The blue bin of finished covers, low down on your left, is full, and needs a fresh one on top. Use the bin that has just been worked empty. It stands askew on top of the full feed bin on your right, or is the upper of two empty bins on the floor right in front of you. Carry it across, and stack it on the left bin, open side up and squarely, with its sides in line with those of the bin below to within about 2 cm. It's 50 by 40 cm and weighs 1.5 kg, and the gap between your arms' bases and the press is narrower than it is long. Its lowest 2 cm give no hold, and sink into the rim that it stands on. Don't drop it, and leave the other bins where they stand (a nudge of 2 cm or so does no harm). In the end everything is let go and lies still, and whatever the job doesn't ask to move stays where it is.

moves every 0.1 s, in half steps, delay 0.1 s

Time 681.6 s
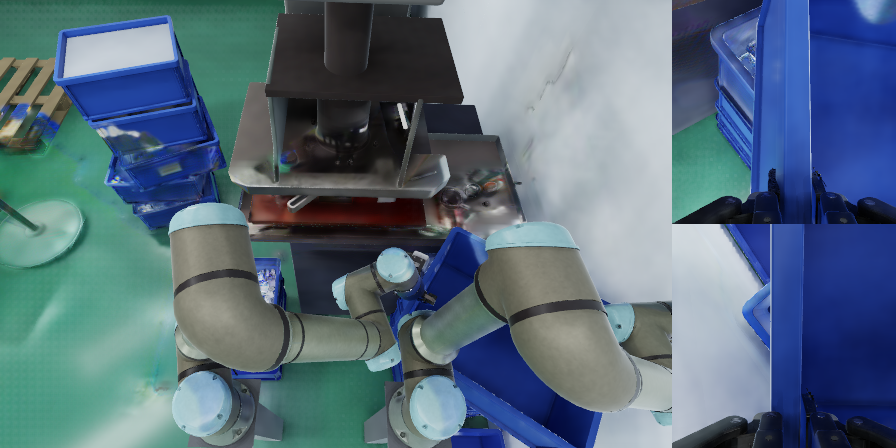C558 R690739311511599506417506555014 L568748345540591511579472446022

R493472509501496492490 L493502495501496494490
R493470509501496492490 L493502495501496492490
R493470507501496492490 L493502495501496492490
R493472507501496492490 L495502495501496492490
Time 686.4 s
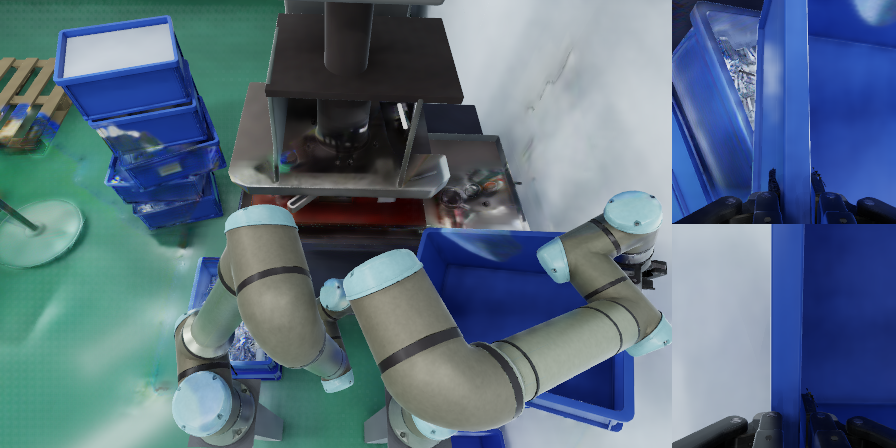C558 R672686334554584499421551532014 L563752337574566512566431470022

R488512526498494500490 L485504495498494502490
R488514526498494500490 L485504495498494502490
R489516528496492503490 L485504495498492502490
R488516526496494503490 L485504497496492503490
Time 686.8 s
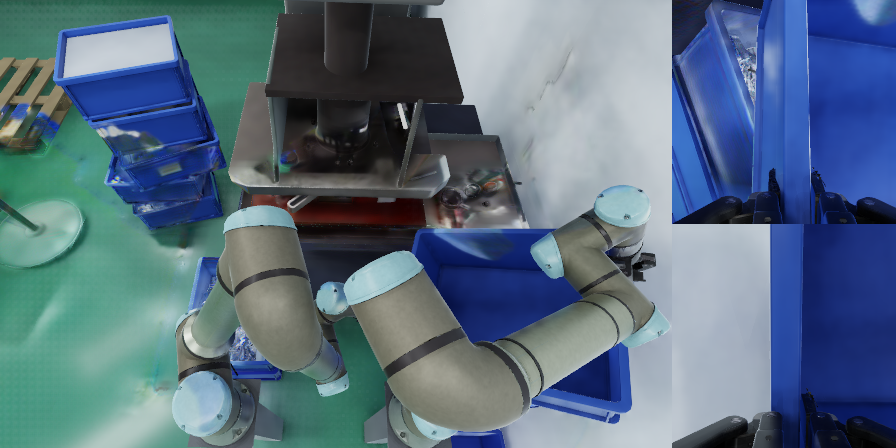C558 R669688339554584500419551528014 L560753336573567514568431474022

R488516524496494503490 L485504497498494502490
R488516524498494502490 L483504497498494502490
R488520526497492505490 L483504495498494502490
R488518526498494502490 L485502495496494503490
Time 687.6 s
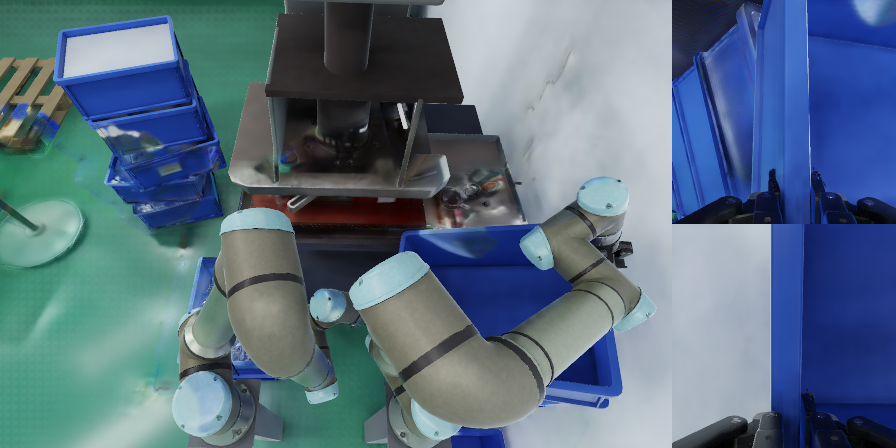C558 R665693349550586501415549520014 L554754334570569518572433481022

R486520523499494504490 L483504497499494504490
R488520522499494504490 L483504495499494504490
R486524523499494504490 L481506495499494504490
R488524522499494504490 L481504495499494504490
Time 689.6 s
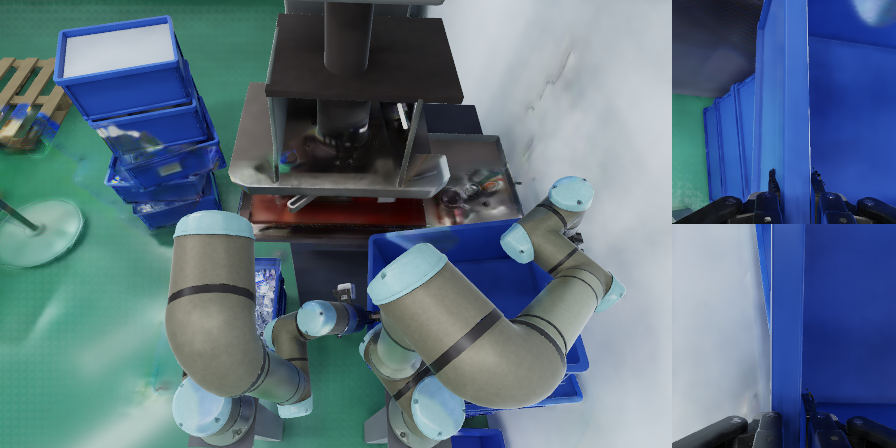C558 R651713365536593507407535505014 L536756332554579527583445495022

R488528512501496508490 L479500498501496508490
R488530512499496508490 L479500498501496506490
R488532510499498508490 L479500498501498508490
R488530510499498506490 L481502497499498508490
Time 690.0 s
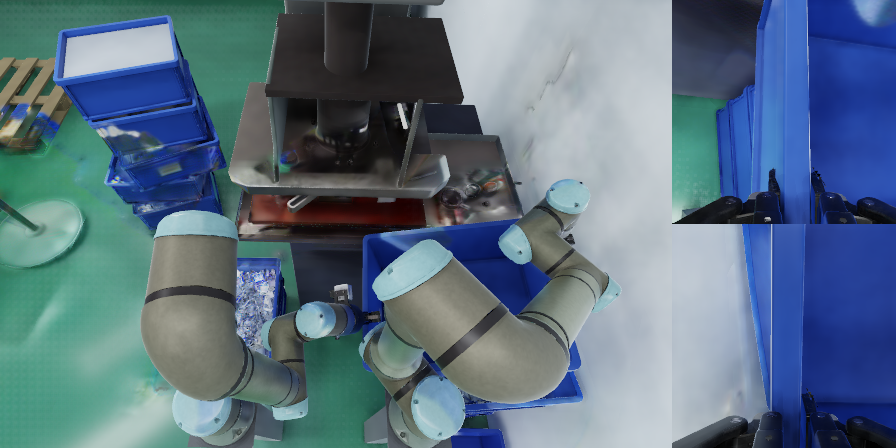C558 R648718367531595508405531502014 L533756331550582529586448497022

R489530508501498506490 L482500499499498508490
R491532508499498506490 L482500499499498508490
R491534506499498508490 L482500499499498508490
R490532504499500508490 L482500499499498508490
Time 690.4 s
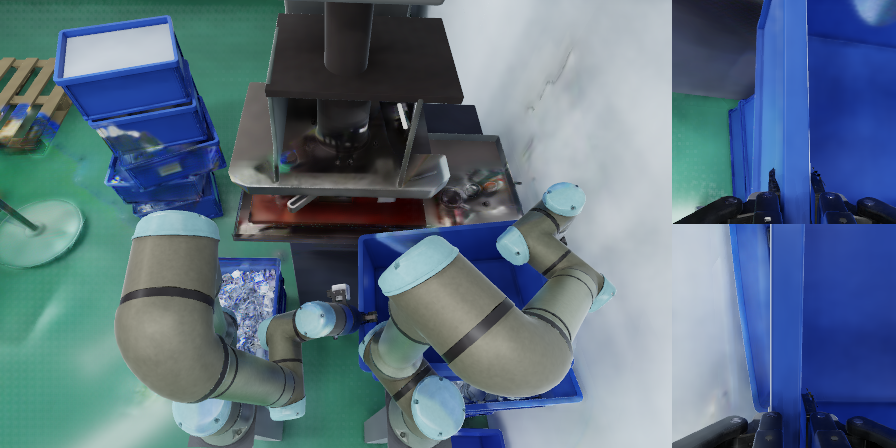C558 R646723369527596508404527501014 L529756331546584529588453498022

R492532503499500508490 L484500499499498508490
R494534501499500508490 L484500501499500508490
R496536499499500508490 L486500502499500508490
R496532499499500508490 L486498502499500508490
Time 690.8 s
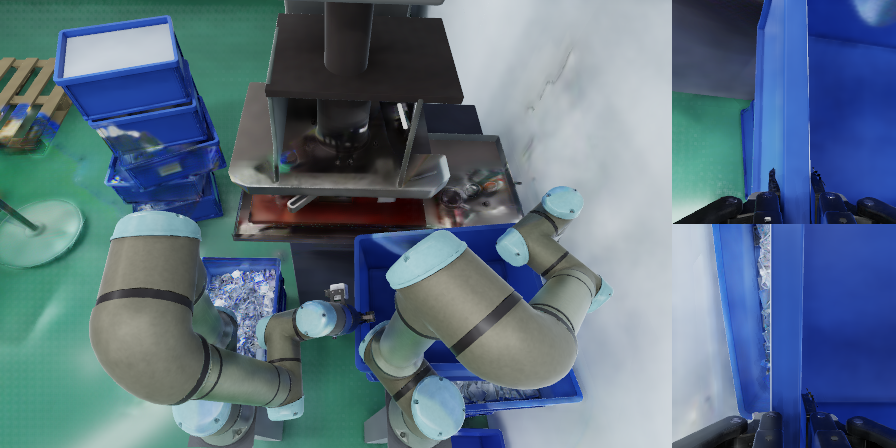C558 R644729369522597508402522501014 L526755331542586528590457499022

R498532498499500506490 L488500502499500508490
R498534498499500506490 L488502502499502508490
R498534498499502506490 L488504502499502506490
R498534498499502506490 L488502502499500506490
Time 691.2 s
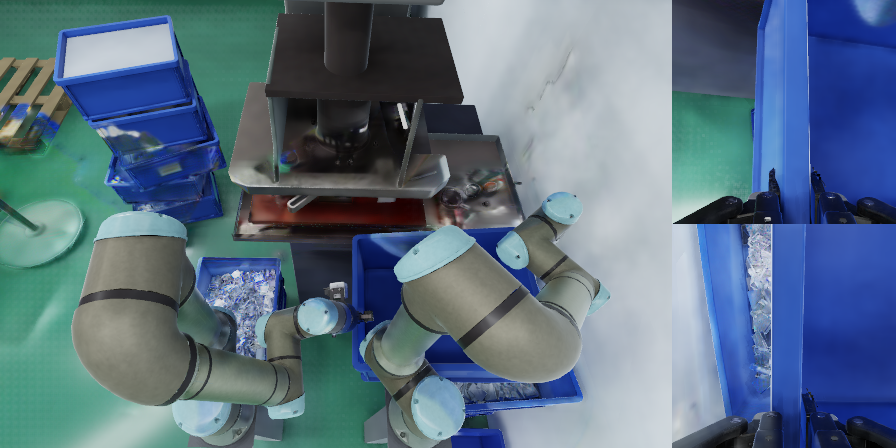C558 R643734369517598507402517501014 L524755331538588528592461498022

R500522500 L492502501
R496518501498500502490 L492504501501500504490
R494516503500500502490 L490506502501500504490
R490522502501500504490 L486506502
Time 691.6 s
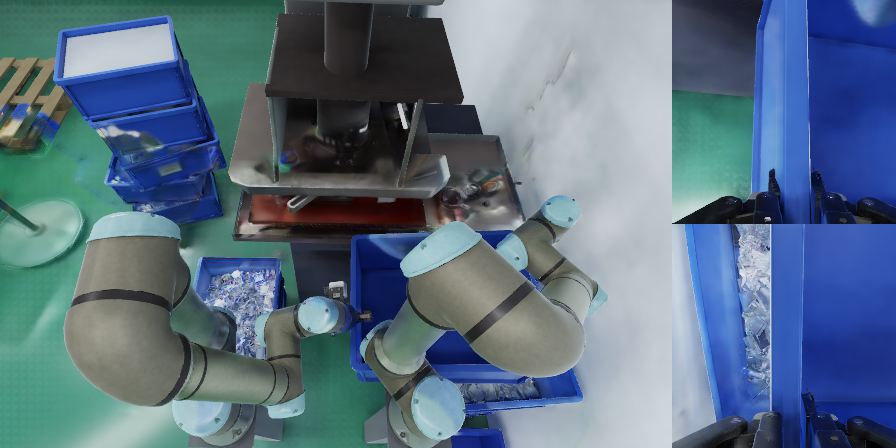C558 R643738369515599506401515501014 L523756331536589527593463498022

R490522502 L486506500501500504490
R492520501499500504490 L488506500501500504490
R494516503 L490504500
R496512503 L492504501
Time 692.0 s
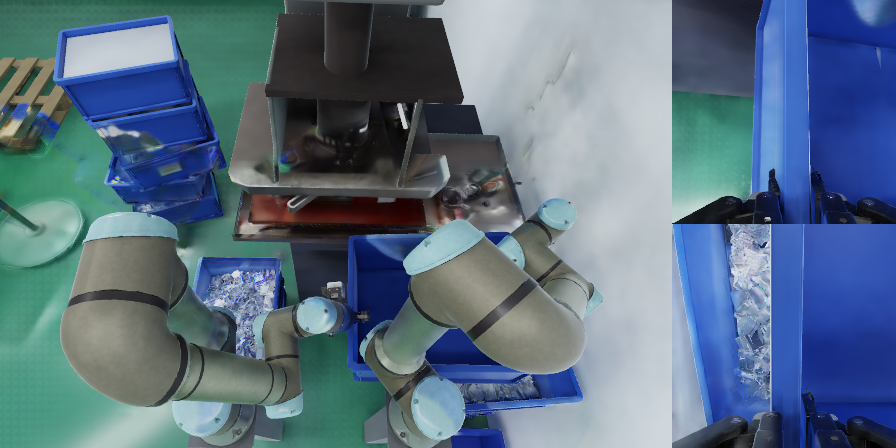C558 R641741369513599506401512501014 L521756331534590527594465498022

R494508501 L490502502500498502490
R492508501500500502490 L488500500
R490506502 L488498500499498504490
R492506501 L490498500
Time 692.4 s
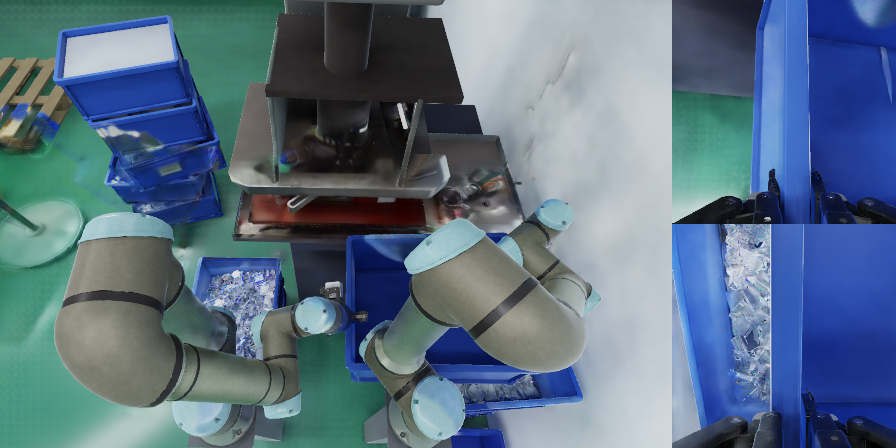C558 R639743369511599506401511501014 L519756331533590528594466499022

R494504501 L490500502
R494504499 L490500502
R494504501 L490500502
R496504501500498502490 L492500501
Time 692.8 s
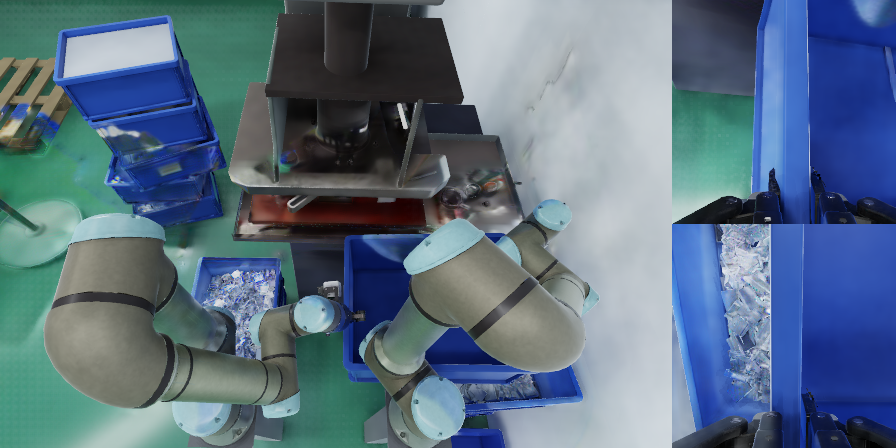C558 R638743369511599506401511501014 L518756331532591527594467499022

R496502501 L492500501500500502490
R496504499 L492500501
R496504501 L492500499
R496502501 L494500501
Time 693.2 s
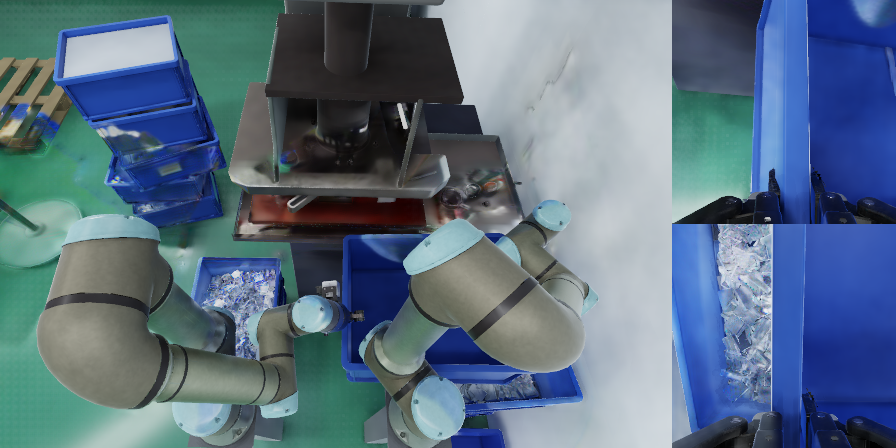C558 R637744369510599506400510500014 L517756331532591527595468499022

R496502501 L494500501
L494500501501500504490
R496502501 L492500499
R496502501 L492500501
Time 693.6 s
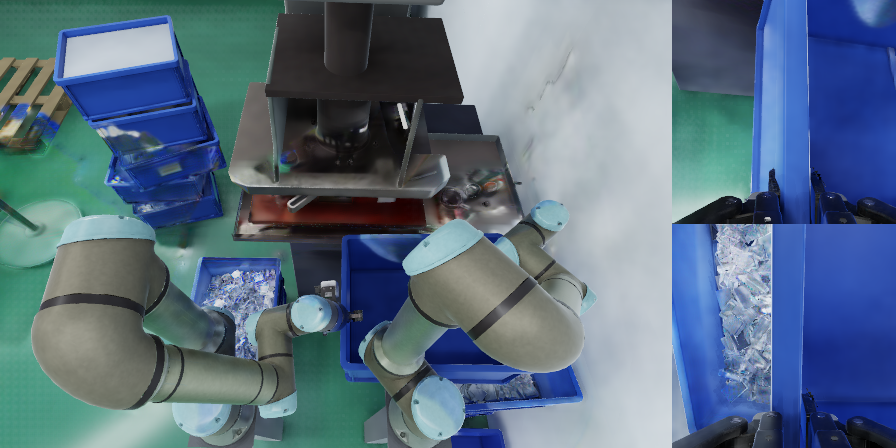C558 R636744370510599506400510500014 L516755331531591527595468499022

R496502501 L492500501
R498502500500500502490 L494500501
hold
hold
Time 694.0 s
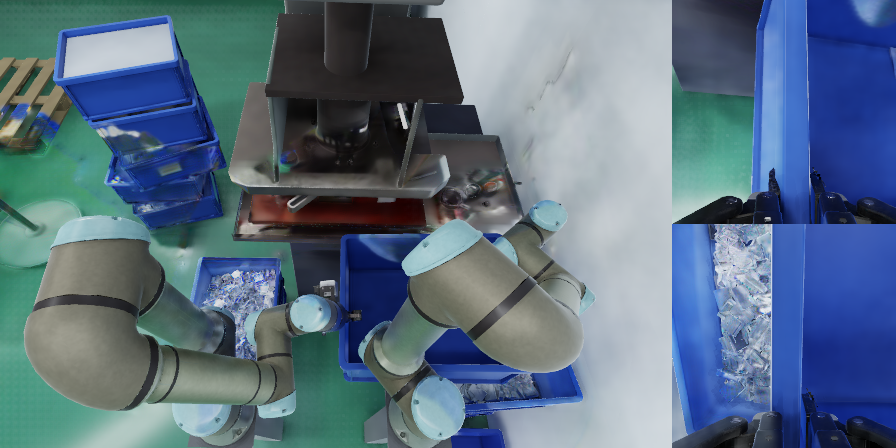C558 R635745370509599506400509500014 L515755331530591527595469499022

hold
hold
R490502500 L488498500
R480504500500500502490 L476492500501500504490
R471504499 L467488500
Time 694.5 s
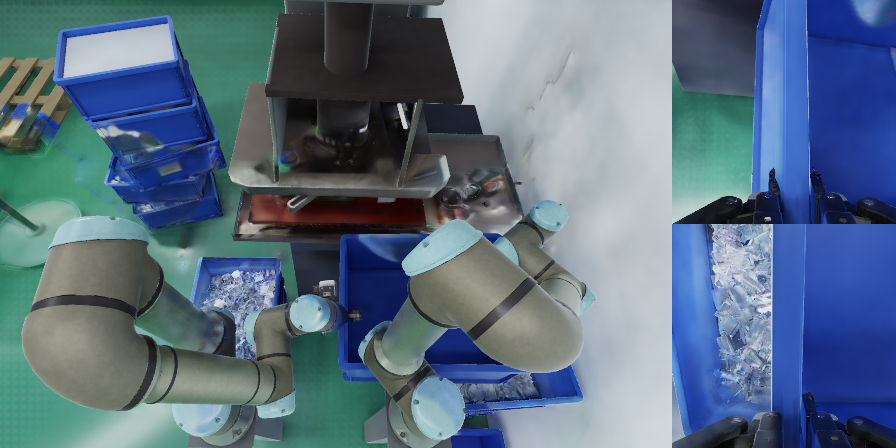C558 R634745370508599506400508500014 L514755331530591527595469499022

R472502501503500504490 L467488500501500506490
R472500501503500504490 L467490500
R474500501 L470490501501500506490
R473500499501500504490 L469490499
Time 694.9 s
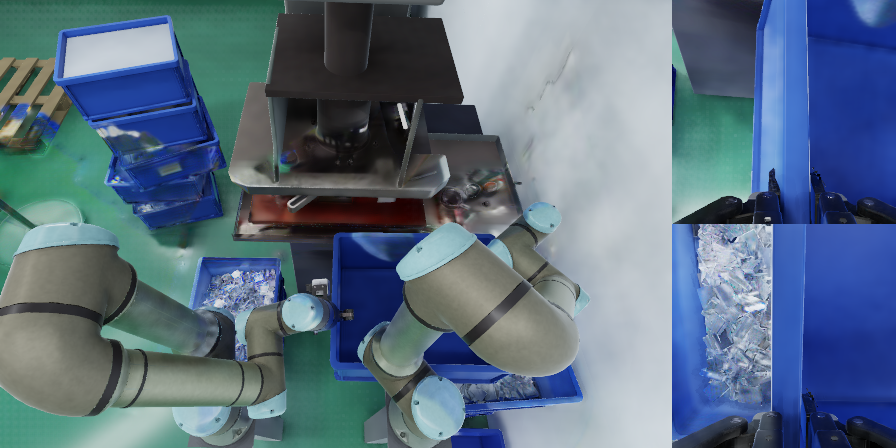C558 R629746370506600507400506500014 L508752331527592528596472499022

R471502499 L467490500501500504490
R470502501501500504490 L467490500503500504490
R470502501 L467492500
R472500501501502504490 L467490500501500504490
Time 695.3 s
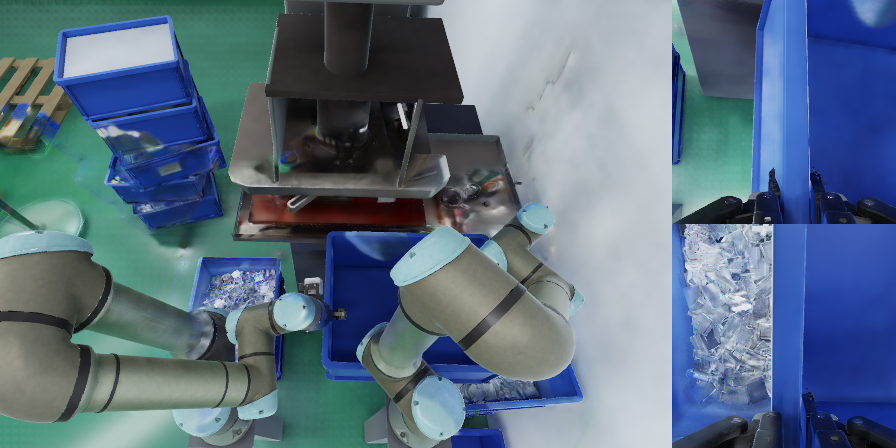C558 R623746369504600507400504500014 L502750331525592529597474499022

R474500501 L469490499499500504490
R472502501501500504490 L467490500
R472502501 L467492500501500504490
R470500501502500502490 L465492500
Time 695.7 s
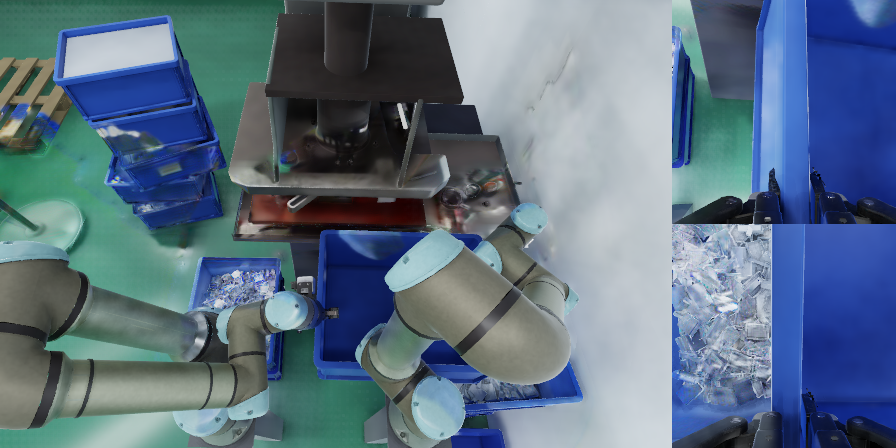C558 R618747369501600507400501500014 L497748331524593529597476499022

R471500499 L467494500501500506490
R470500501502500502490 L467494500
R472500501500500502490 L467494500
R472500501501500504490 L468492502500500502490
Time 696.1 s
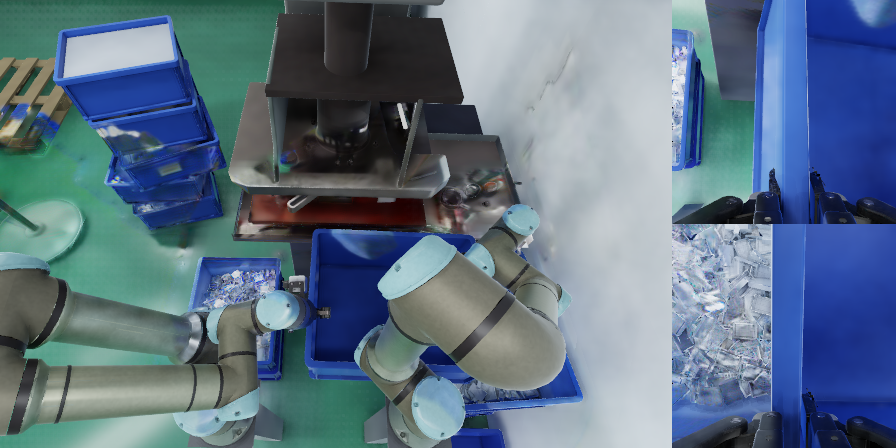C558 R612747369500600508400500500014 L491747331521593529598478498021

R471502499 L467494500501500504490
R470502501 L467494500
R470502501502500502490 L465494500501500504490
R470502501 L465492500501500504490
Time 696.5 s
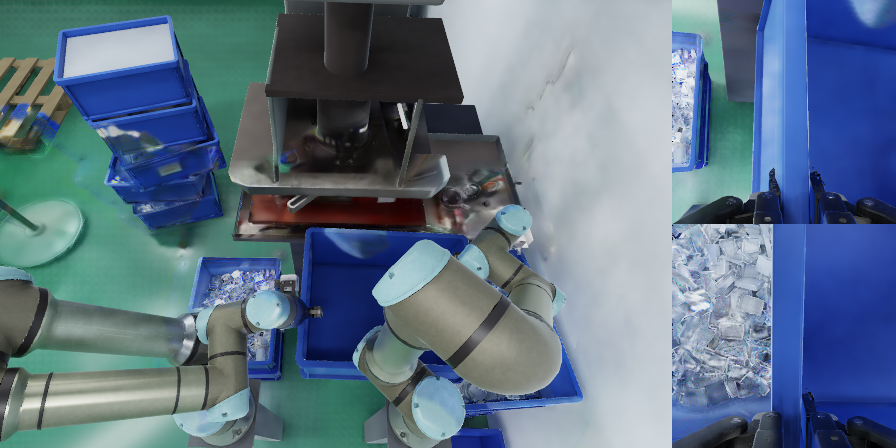C558 R606748369498600508400498500014 L485745331520593529598480498021

R472502501503500504490 L467492500
R472500503 L467494500501498504490
R472500501 L469494499
R470502501500500502490 L465496500501500504490
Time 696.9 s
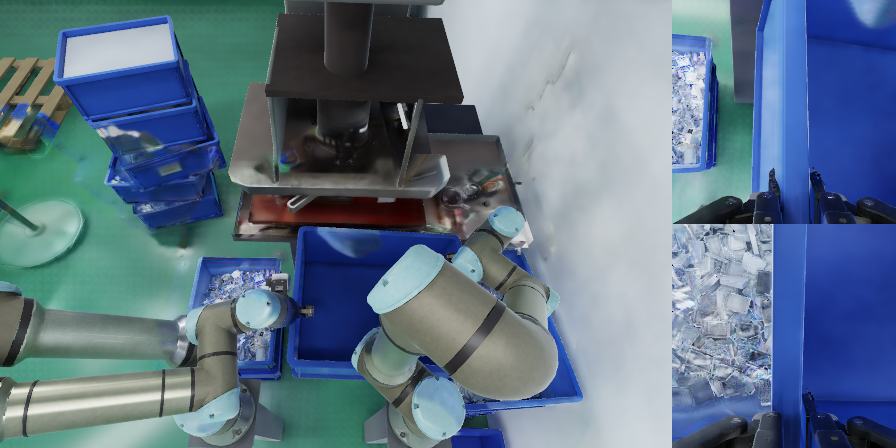C558 R600749369495599509400495500014 L480744331518594530598482499021

R472502501 L467494500
R470504501 L465494500501500504490
R472502501500502502490 L467496500
R472502501 L468496502
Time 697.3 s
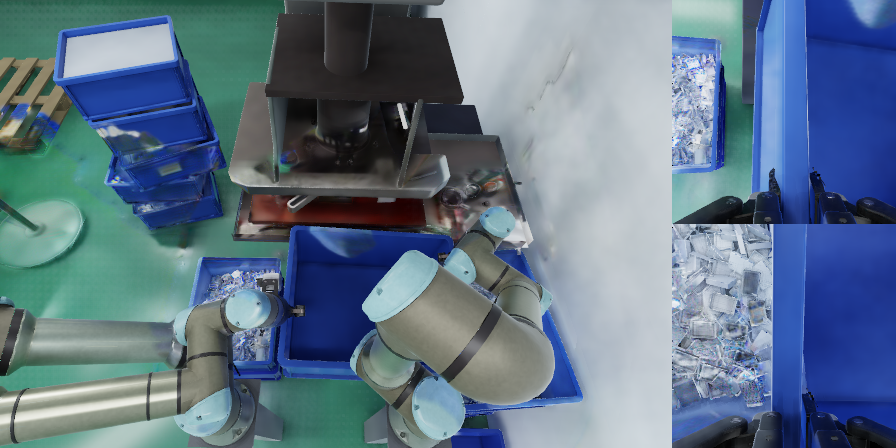C558 R594749369494599509400494500014 L474743331517594530599483498021

R472502501 L468494502501500504490
R470504501 L465496500
R472504501500500502490 L467496500
R472502501 L468496502
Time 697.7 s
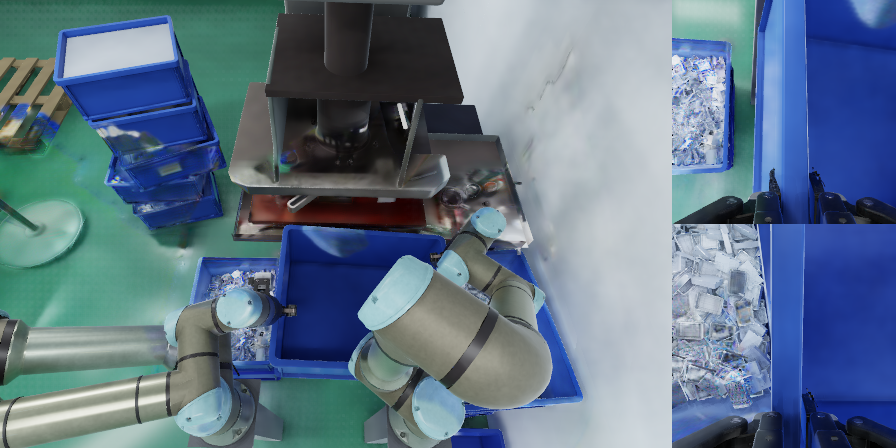C558 R588750370493599509400493501014 L468742331515594530599485498021

R472502501 L467496500500500502490
R472502501 L465498500
R472502501 L467498500
R472502501502500500490 L468498502498500502490
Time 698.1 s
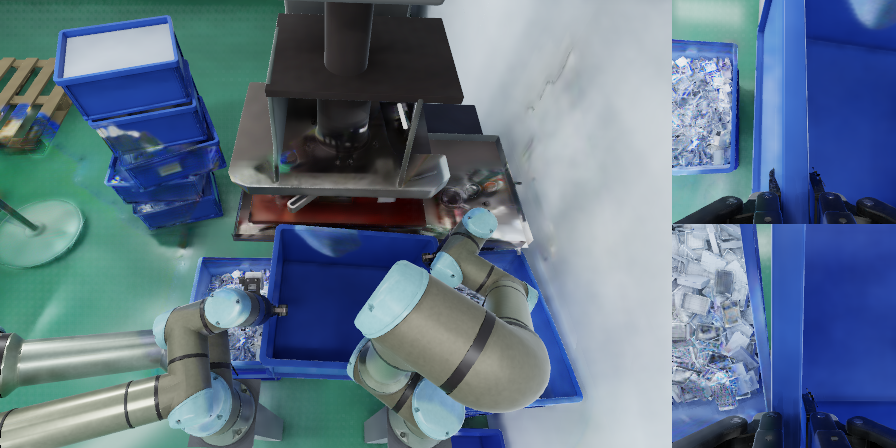C558 R582751369491599509400491500014 L462741331514594531599486498021

R472502501 L467498500
R470504501500500502490 L465498500
R472502503 L467498500500500502490
R472502503 L468498502
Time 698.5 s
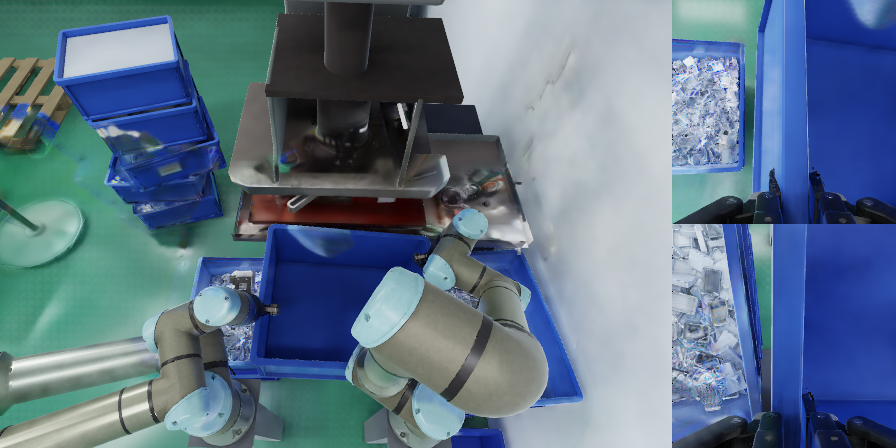C558 R577752370491599509400490500014 L457741331513594530599486498021

R472504501 L467500500
R472504501 L466500502
R472502501 L467500500
R472502501498500500490 L466500502498500502490
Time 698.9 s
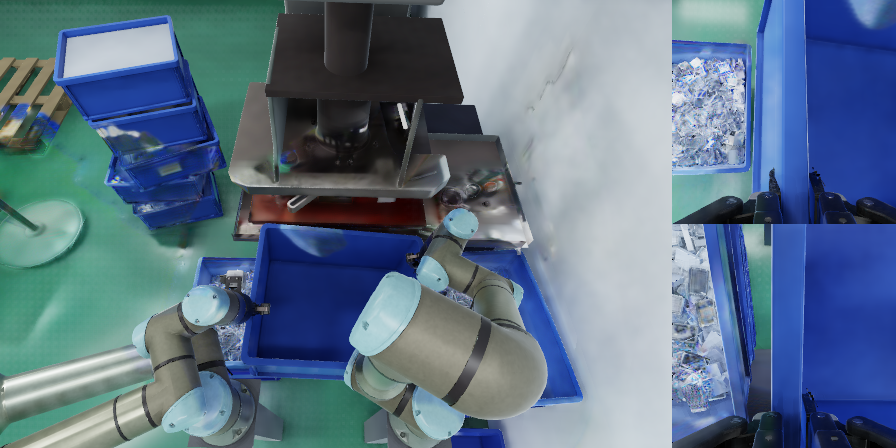C558 R571752370490599509401490500014 L451741331513594530599487498021

R472502501 L467500500
R471502499 L467502500
R472500501 L467500500
R472502501 L465502500
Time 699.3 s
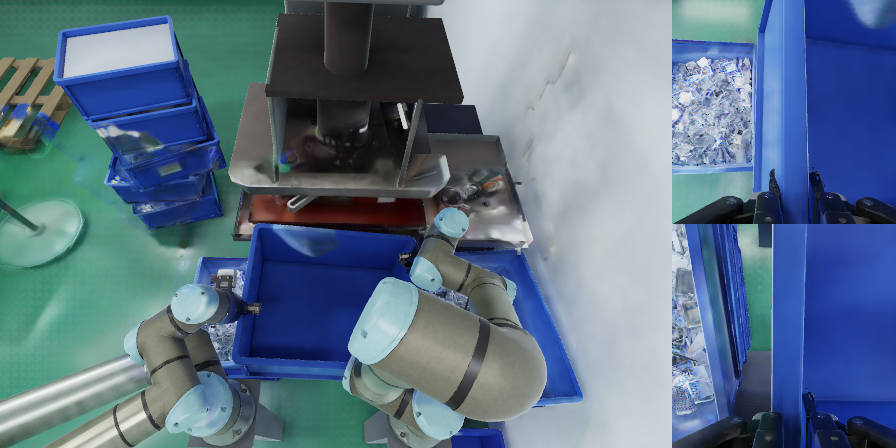C558 R565753370489599508401489500014 L445741331512595530599488498021

R470502501 L466500502
R472502501 L466502502498498500490
R472502501 L468502502
R471502499 L467502500
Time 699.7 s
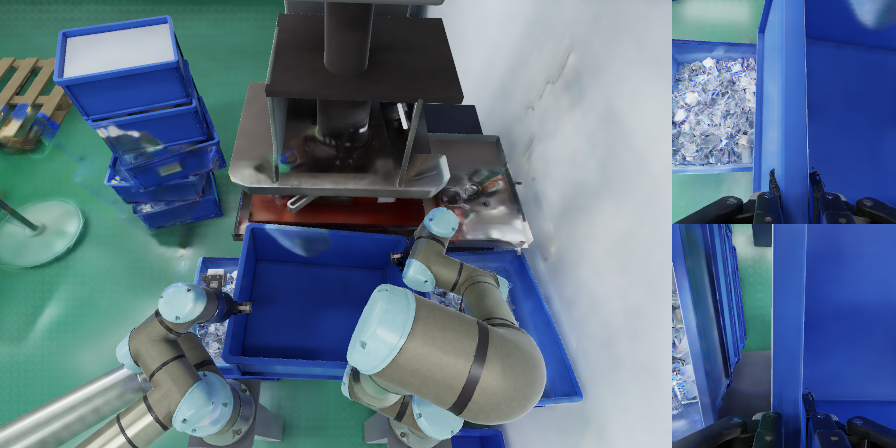C558 R559753370489599508401489500014 L439741331512595529599488499021

R471502499 L467502500
R471502499498500498490 L465502500
R472502501 L465502500
R470502501 L465502500
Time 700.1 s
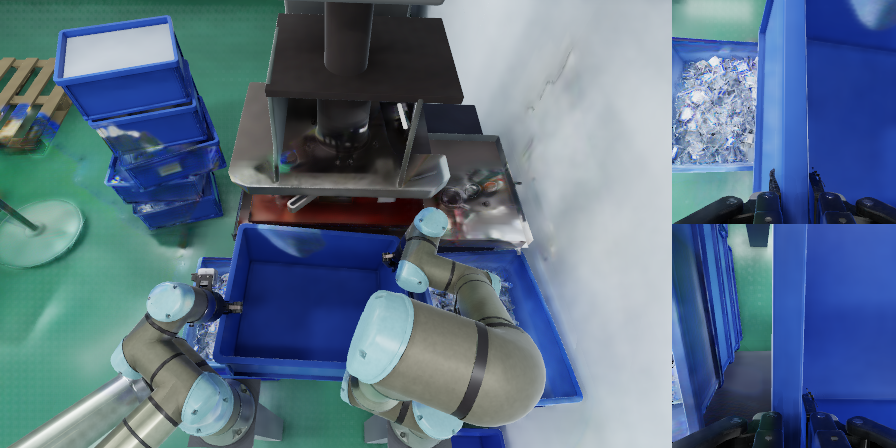C558 R553753370490599508401490500014 L433741331512595529599488499021

R471502499 L467502500
R472500501 L468502502498500500490
R472500501 L468502502
R470502501 L466502502
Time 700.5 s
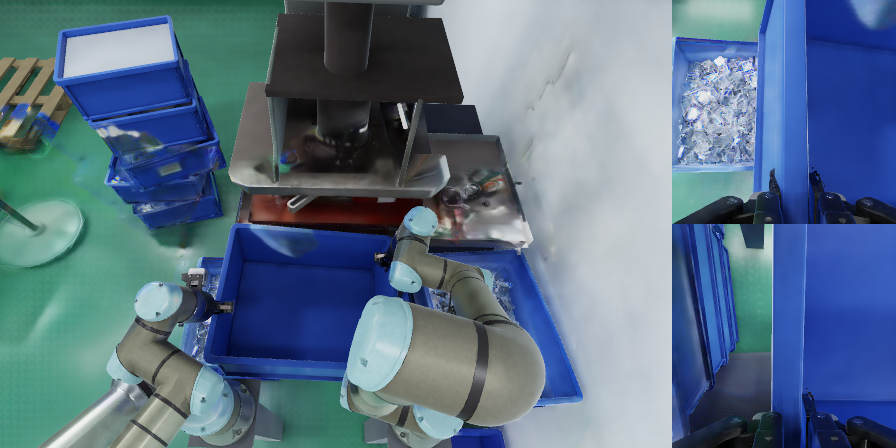C558 R547753370490599507401490500014 L428742331512595529599488499021

R472502501 L468500502
R472502501 L468500502
R472500501 L468500502
R472500501498500498490 L468502502
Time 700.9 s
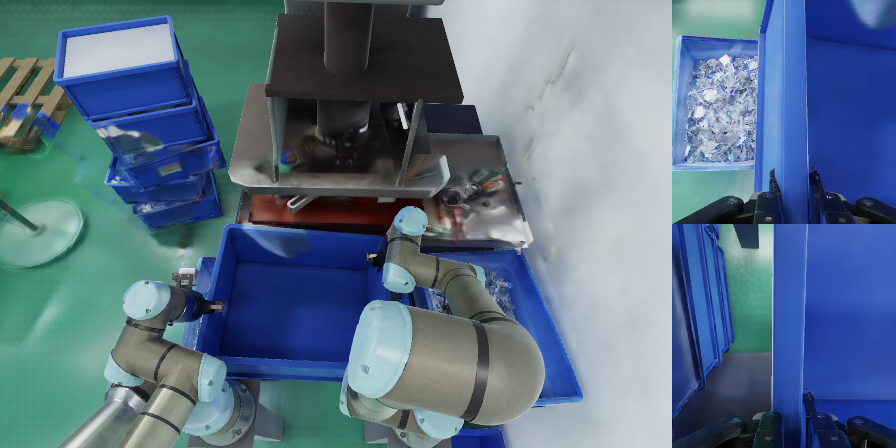C558 R542754370490599507401490500014 L422742331512595528599488499020

R472500501 L468502502500500498490
R472502501 L468504502
R471502499 L466502502
R472502501500502498490 L466502502
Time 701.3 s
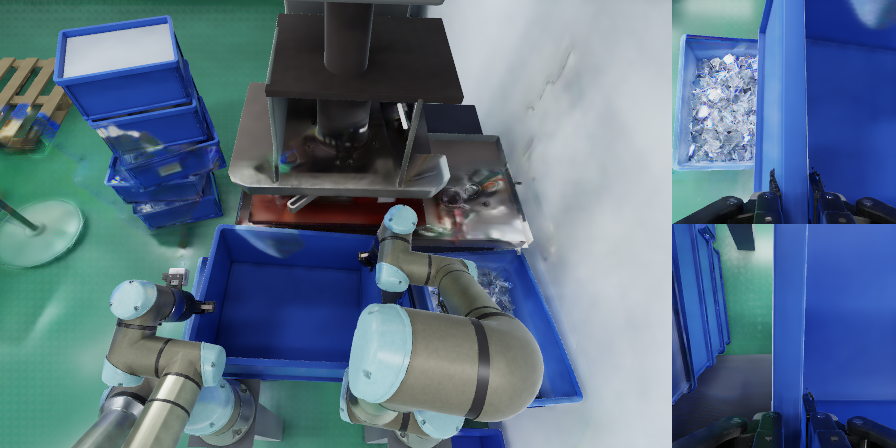C558 R536754370490599506400490500014 L416743331513595528599487499021

R472500501 L468502502
R472502503501500496490 L470506501
R474502501 L470508501500500498490
R472504501 L468508502
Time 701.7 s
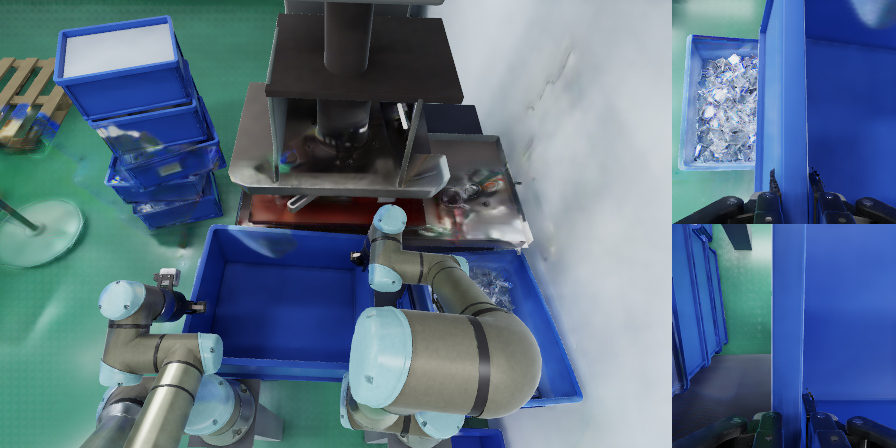C558 R530754370491599507400491500014 L410744331513595528599487499020

R472504501 L468508502
R472506501500502498490 L468508502
R474504501 L470510501500500498490
R478506500499502496490 L472512503
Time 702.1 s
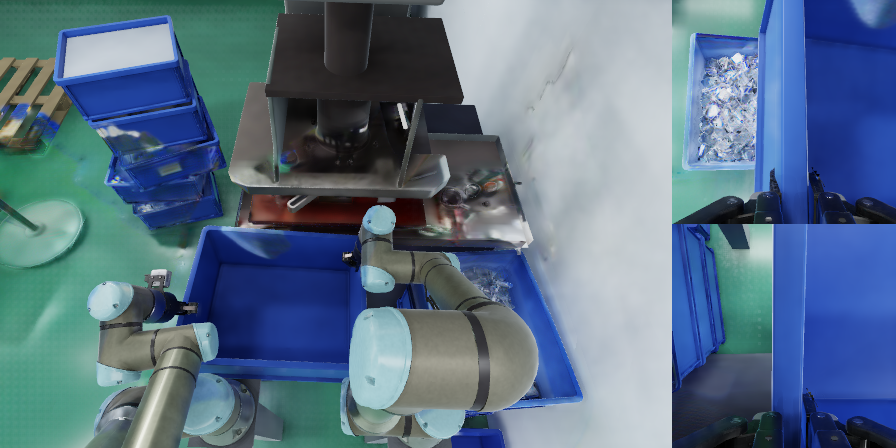C558 R525754370492599507400492500014 L404746331514595528599486499020

R480510501 L474518503
R480514500499500496490 L476520502502500498490
R480512500 L476522502
R480512500499500496490 L476522500499500496490
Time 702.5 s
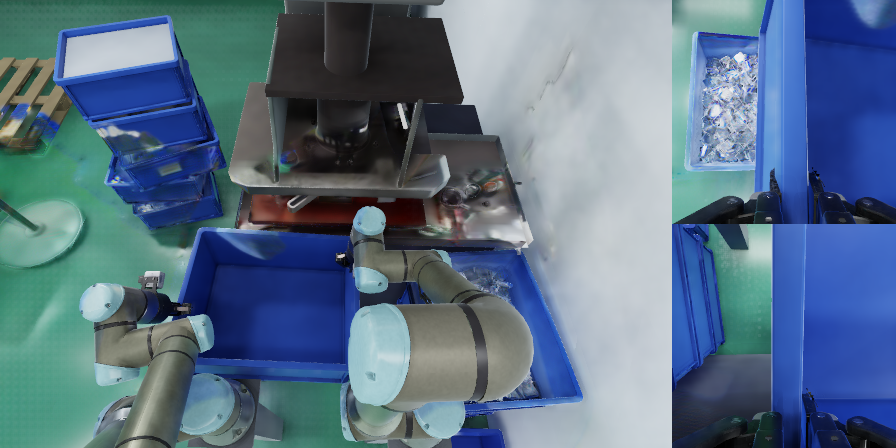C558 R520756370494600507400493501014 L400749332516595528599484499020

R482512499 L478520500
R482514501499500496490 L478522500
R486516500 L482524503502500498490
R486518500501500496490 L482528503
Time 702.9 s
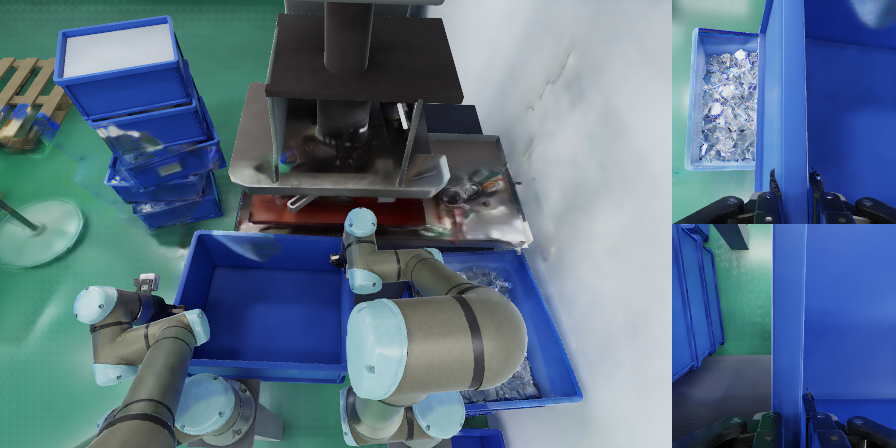C558 R517758370495600506400495500014 L396753332517595528598483499020

R486518498 L484528501499500496490
R486520498499500496490 L482528499
R486520498 L484526499499500496490
R488520500499500496490 L484526503
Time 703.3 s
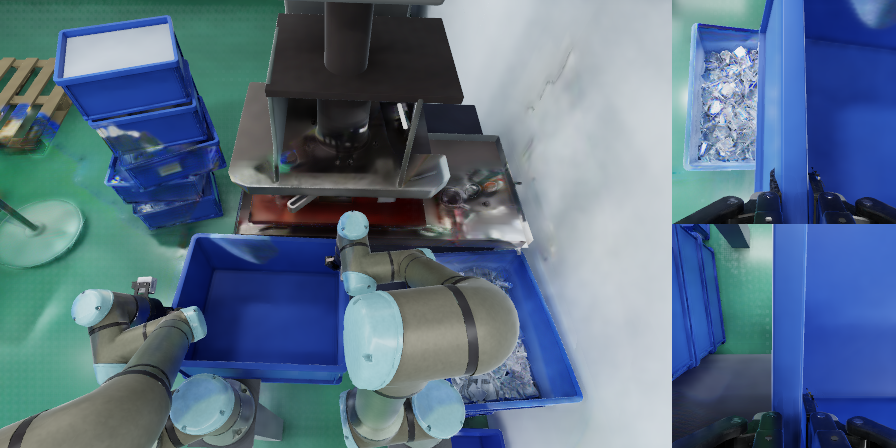C558 R514761370497600507400497500014 L393758332519594527598481499020

R490520500 L486528502
R492522499 L488530502
R492524499500500498490 L488530500500500498490
R491524497 L488532500
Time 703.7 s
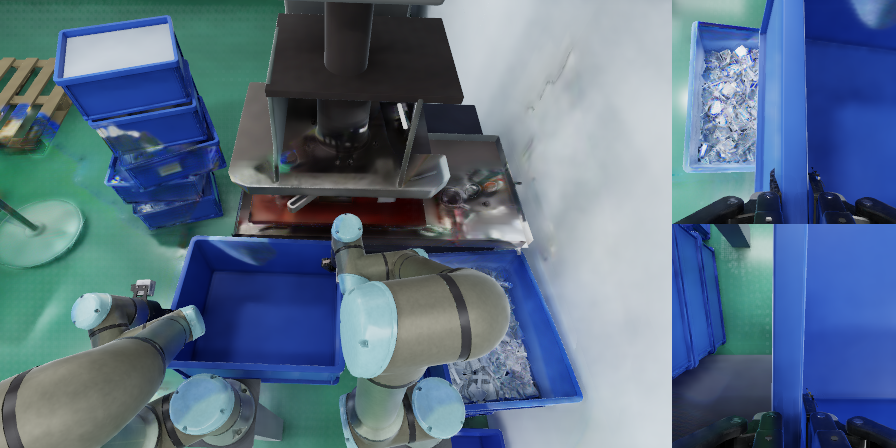C558 R511765370498600507400498500014 L391763332520594528598480499020

R491524497499502496490 L488530500499500496490
R492524499 L488528502
R492526499 L488528500
R492526499 L490530502
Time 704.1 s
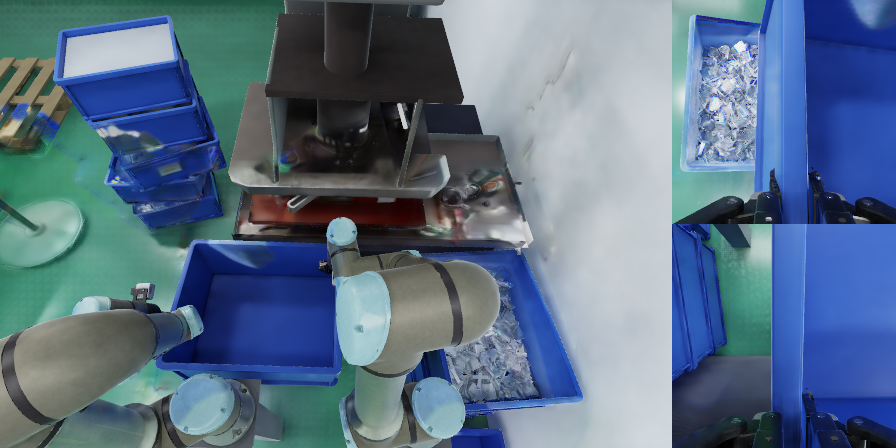C558 R509769370499600507400499501014 L389769332522594527598478499020

R493526497500500498490 L490532502
R493528497 L490532502
R493528497 L490530500500500498490
R493530495 L488530502
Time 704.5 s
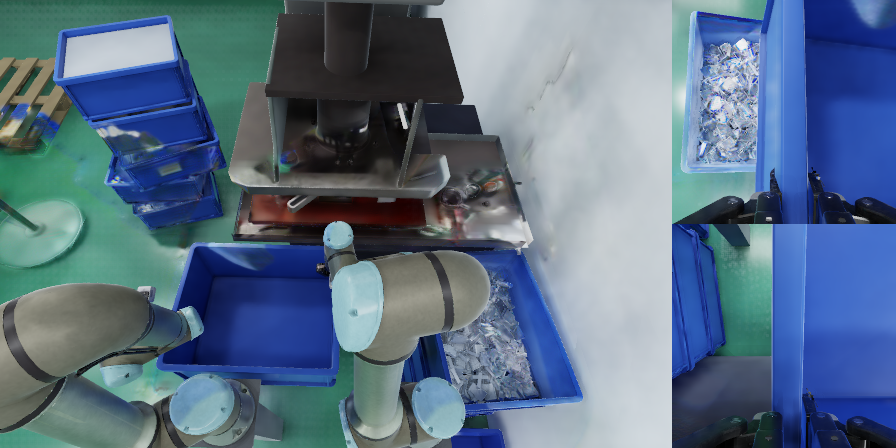C558 R508774370500600507400500501014 L387775332522594527598478499020

R493530495500502498490 L489530504
R495532493 L489532504
R495532495 L490530504502502500490
R495532495 L490532502
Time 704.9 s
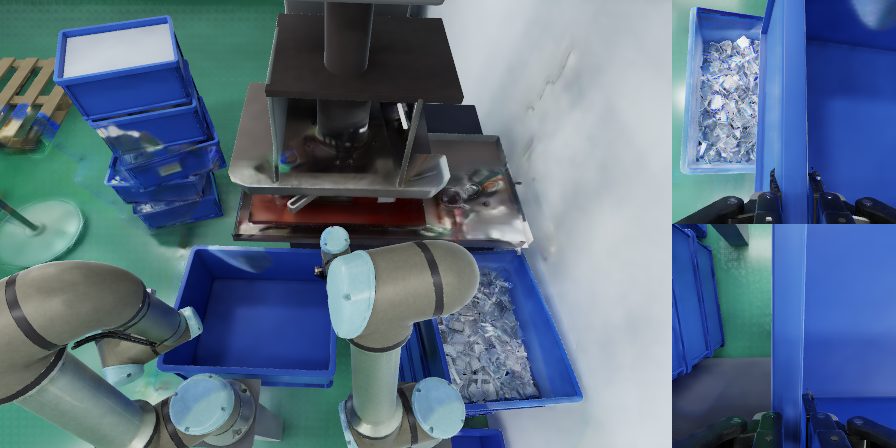C558 R506779370501600507400501502014 L385780332522594527597477498020

R495532495 L490530504
R495532493500502498490 L489530506
R496532490500504498490 L489528508500502500490
R496532490 L488530510500504500490
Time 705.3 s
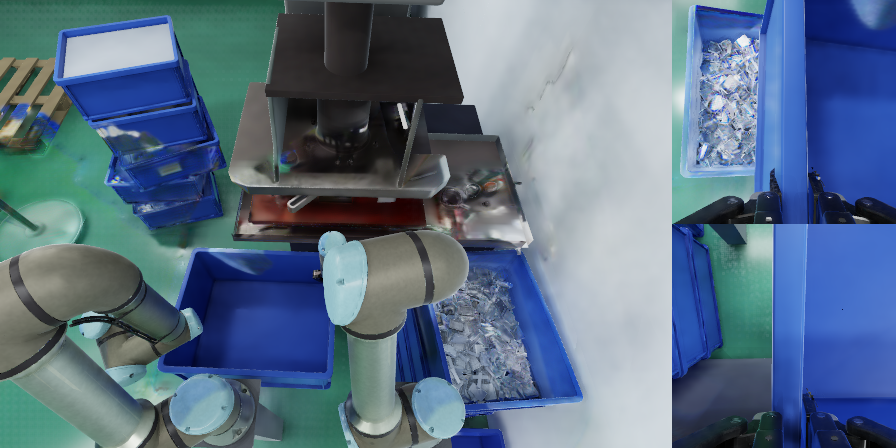C558 R505784369501600507400501502014 L383786333523593528597477497020

R496532490498504500490 L490530510
R496532490 L490530510500504500490
R496530490498504500490 L489528508
R496530490500504500490 L488528512500504500490
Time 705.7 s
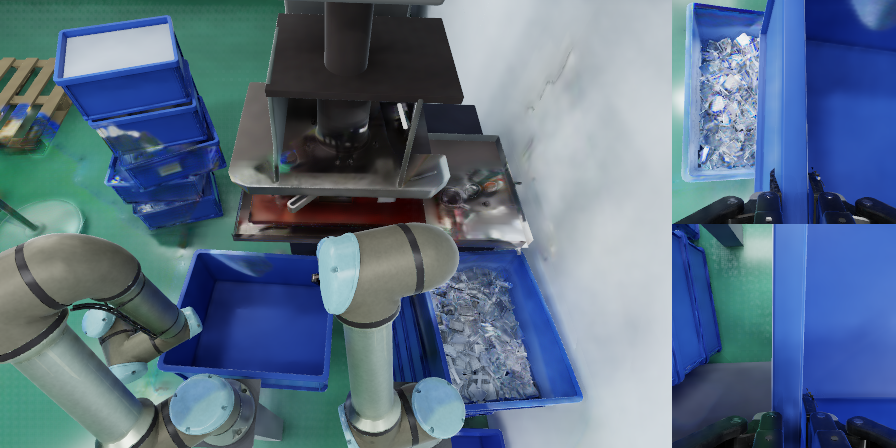C558 R504790368501600507400501504014 L382791335523593527597477495020

R496530490500506500490 L489526516500504500490
R496530490500506498490 L489526518500506500490
R498530488498506498490 L489526516500506500490
R498530488500506498490 L489528516500506500490
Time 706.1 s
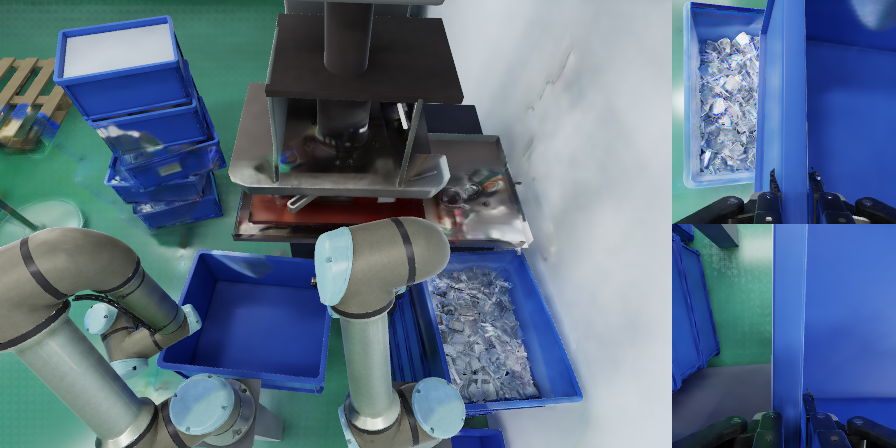C558 R503795367501600507400501508014 L380796337524593526597477492020

R496528490500506500490 L491526516500506500490
R496526490500506500490 L491524518
R496526490498506500490 L489524520500506500490
R496526490500506500490 L490524522500506500490
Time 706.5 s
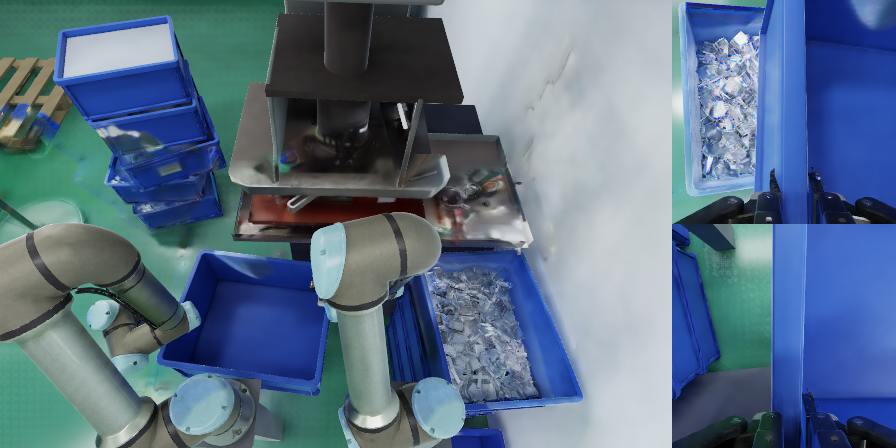C558 R502799366501600507401501511014 L378800340525594525597477489020

R496526490500506500490 L489524520500508500490
R498526490500506500490 L491524520500506500490
R498526488498506500490 L491524520500506500490
R498526488498508498490 L492524522500506500490
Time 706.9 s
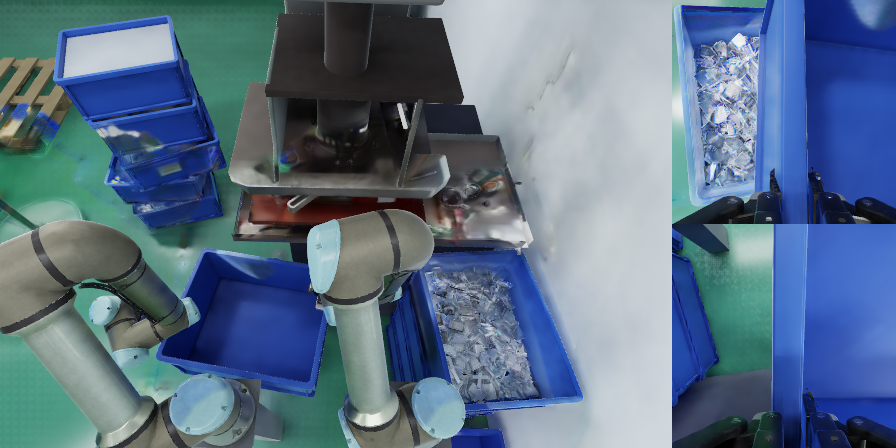C558 R501804364501600507401500515014 L376804344526594524596477484020

R496524490500508498490 L492522522500506500490
R497524492500508498490 L492522522500508500490
R496524490500506500490 L492522522500508500490
R496524490498506500490 L492522524500508500490
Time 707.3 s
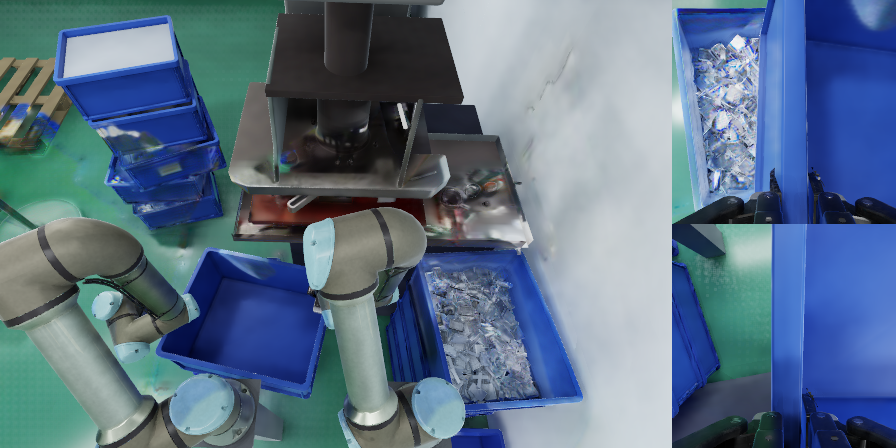C558 R500808363502600507402500520014 L374808348527594523595478480020

R496522490500506500490 L492522522
R496522490500506500490 L492522524500506500490
R496522490500508500490 L492522524500506500490
R496522489498508498490 L492520526500508500490
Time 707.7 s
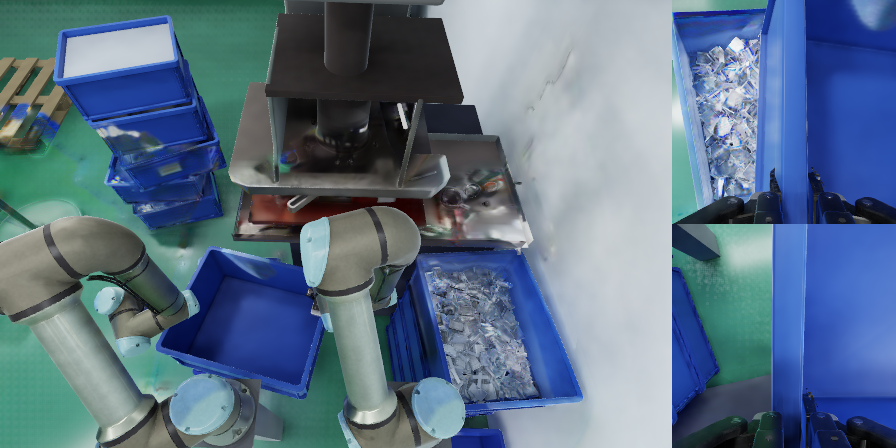C558 R499812362502600507403500524014 L372812352527594522595478477020

R494522489498508498490 L492520524500508500490
R496522489500506498490 L492520524500508500490
R496522490500506500490 L494520523500508500490
R496520490500506500490 L494520523500506500490
